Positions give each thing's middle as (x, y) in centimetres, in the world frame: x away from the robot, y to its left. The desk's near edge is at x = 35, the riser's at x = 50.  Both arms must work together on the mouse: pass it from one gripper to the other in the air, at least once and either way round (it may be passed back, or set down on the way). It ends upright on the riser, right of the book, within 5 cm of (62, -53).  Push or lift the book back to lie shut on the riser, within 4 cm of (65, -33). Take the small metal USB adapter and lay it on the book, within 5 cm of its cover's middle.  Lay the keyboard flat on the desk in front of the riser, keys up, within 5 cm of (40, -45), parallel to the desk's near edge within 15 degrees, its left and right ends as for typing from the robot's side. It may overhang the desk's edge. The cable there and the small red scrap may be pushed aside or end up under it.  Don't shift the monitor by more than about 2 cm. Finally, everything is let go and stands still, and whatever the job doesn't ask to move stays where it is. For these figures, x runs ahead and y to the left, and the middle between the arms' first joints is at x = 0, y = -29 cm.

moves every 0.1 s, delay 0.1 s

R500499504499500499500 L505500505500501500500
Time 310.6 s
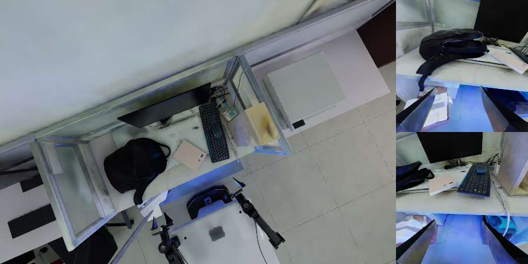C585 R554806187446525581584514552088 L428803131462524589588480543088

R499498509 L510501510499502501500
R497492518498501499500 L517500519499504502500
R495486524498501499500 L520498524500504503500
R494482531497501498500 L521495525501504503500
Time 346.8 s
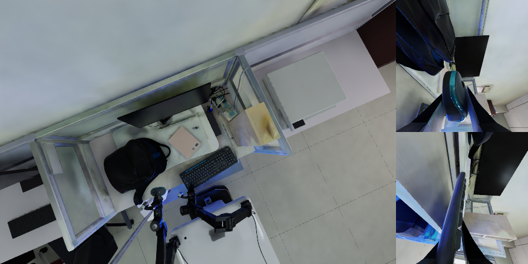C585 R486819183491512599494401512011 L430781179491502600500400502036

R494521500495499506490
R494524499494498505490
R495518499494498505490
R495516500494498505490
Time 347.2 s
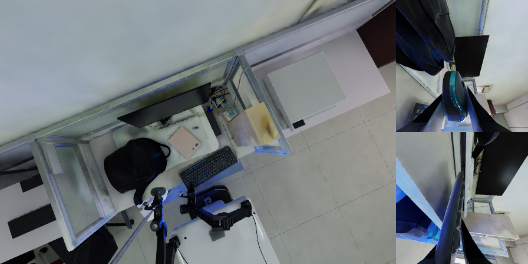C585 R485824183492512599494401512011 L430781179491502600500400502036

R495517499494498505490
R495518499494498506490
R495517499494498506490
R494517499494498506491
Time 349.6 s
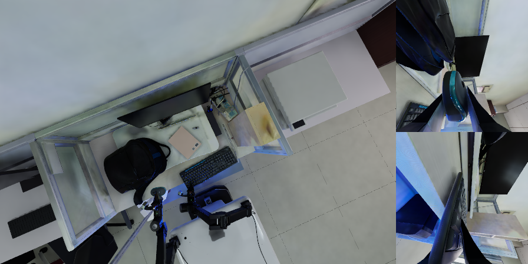C585 R484830183491514599499401514010 L430781179491502600500400502036

R498503499
R498503498
R499503498
R499502498
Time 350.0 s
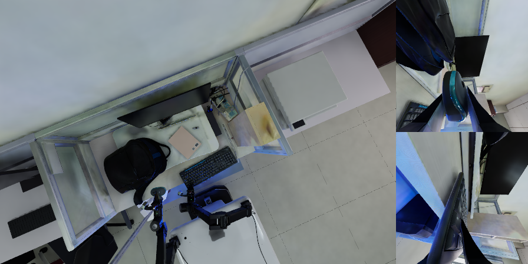C585 R484830183491515598499401515011 L430781179491502600500400502036

R499502499
R499502499
R499502499
R499502499
R499502499
R499501499
hold
R499501499
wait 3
R499501499500499500540
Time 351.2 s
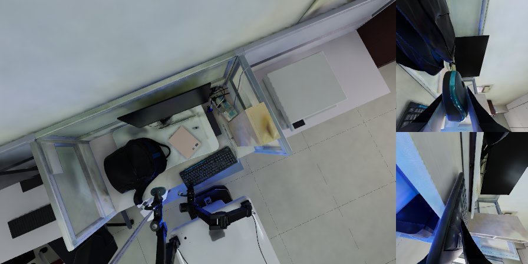C585 R484830183491516598499401516011 L430781179491502600500400502036

R499501499500499500540
R507487503509504498529
R516479510515508496509
R517477512515509497500
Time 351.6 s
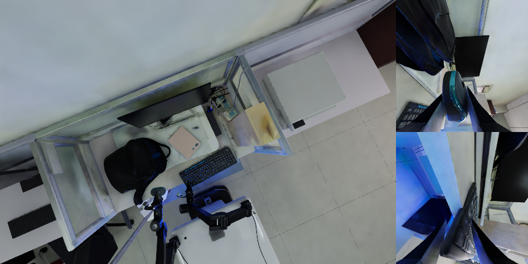C585 R480836180483529594500404529049 L430781179491502600500400502036

R514478510515508498500
R511480507513507499500
R512483499510505499500
R513486491507502499500
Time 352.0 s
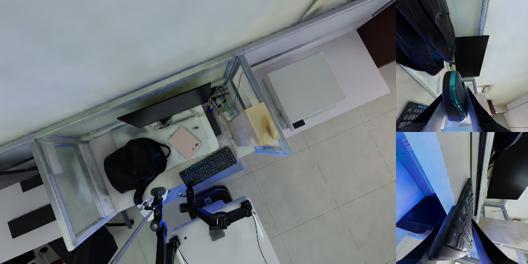C585 R482834182487523597498403523049 L430781179491502600500400502036

R515488478504499500500
R516487470503497502500
R519474475500496505500
R521463483496495508500
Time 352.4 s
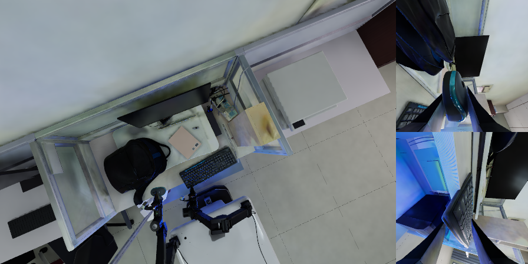C585 R488832171481526595495403526049 L430781179491502600500400502036

R517447498494495514500
R515441508492495516500
R512443516492495517500
R512448520492495516500
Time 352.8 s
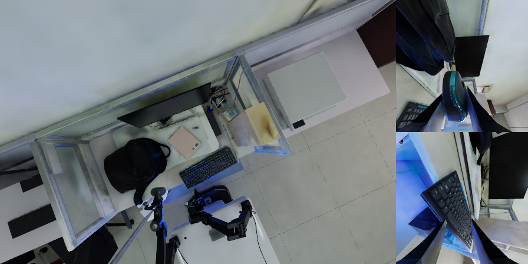C585 R494813172468535588511409540049 L430781179491502600500400502036

R511459529491496515500
R509465535491497515500
R507476539492498514505
R505483538493499512505
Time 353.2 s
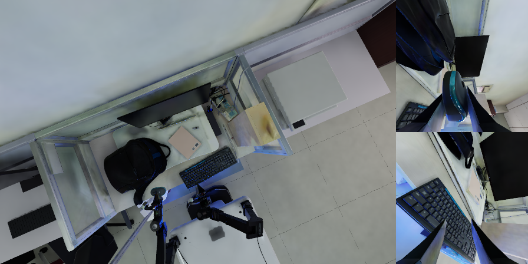C585 R498801184455541580525420555051 L430781179491502600500400502036

R503488534494499511500
R503488535494500511500
R503488537494500511500
R503487537494501511500
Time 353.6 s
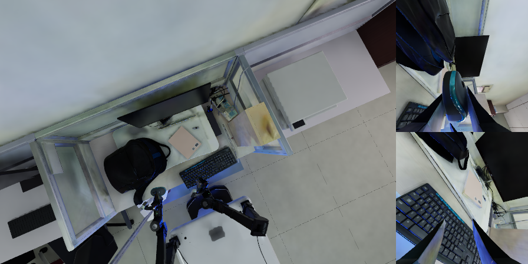C585 R499799195448544574532430564053 L430781179491502600500400502036

R501485537494500512506
R501485538494500513506
R502487537494501512500
R502489538493501511500
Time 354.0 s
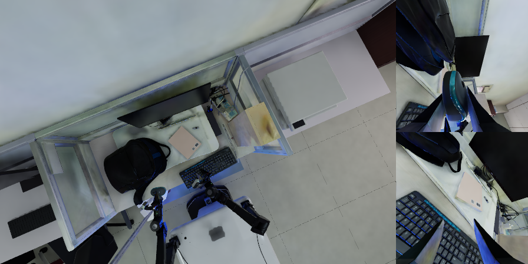C585 R500797209441544567539443572058 L430781179491502600500400502036

R502489539493501511500
R502490539493501511500
R503494540493501510505
R503496540493500509505
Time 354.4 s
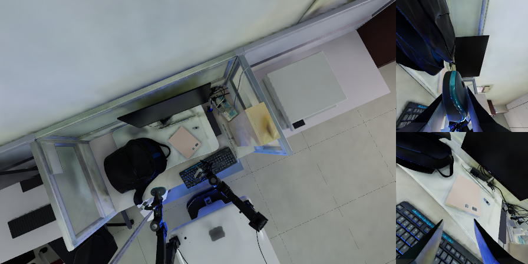C585 R501794225433542561546459579060 L430781179491502600500400502036

R503497541493501508500
R502497527496501505500
R502500526496501504500
R502501533495501505500
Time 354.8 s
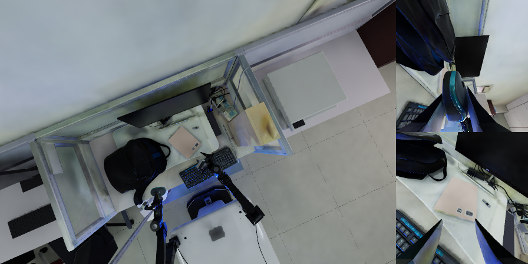C585 R501795236428541555546470583062 L430781179491502600500400502036

R505503542494502505500
R505502529496503503500
R503503526497502502500
R501505532497501503500
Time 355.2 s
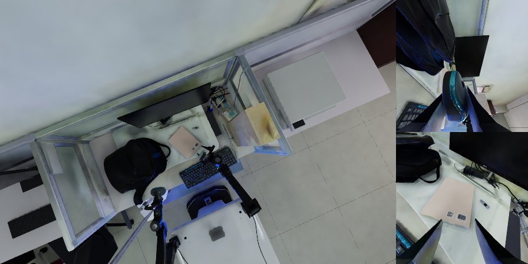C585 R502797247425542551547478586062 L430781179491502600500400502036

R504508541496502503500
R506506529497503501500
R504505527497502501500
R501504532496501502500
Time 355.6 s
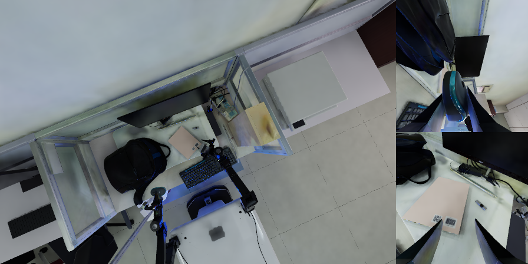C585 R502800258423542548547485587062 L430781179491502600500400502036

R504509539495501502500
R506508527497503501500
R504506524497502501500
R500503526497501502500
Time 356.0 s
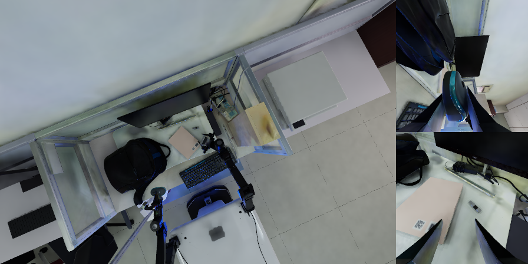C585 R503804269421542545546492588062 L430781179491502600500400502036

R503505527497501501500
R506507523497503500500
R504504519498503500500
R501501516
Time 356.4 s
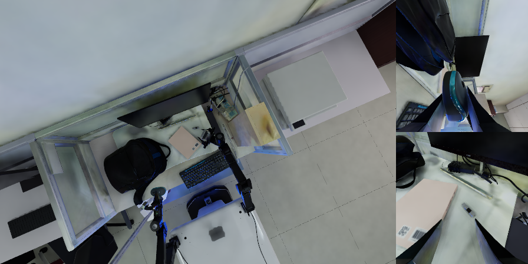C585 R504806277420543543546497589062 L430781179491502600500400502036

R502501514499502500500
R504501513
R503501512
R503501512500502500500
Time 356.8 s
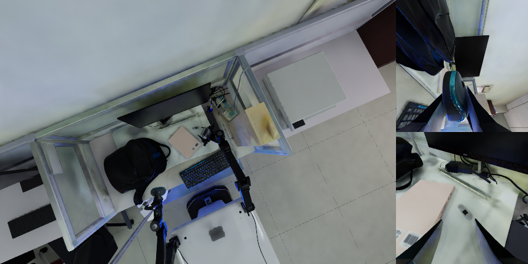C585 R504807281420543542546499589062 L430781179491502600500400502036

R502501512
R503501511
R503500509
R503499506
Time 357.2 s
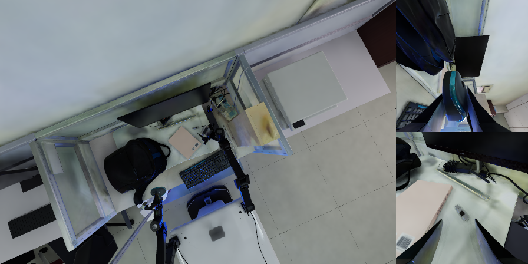C585 R504808283419542541545500589062 L430781179491502600500400502036

R502498505
R502498505
R503498505
R502498505
R502498505
R502499503
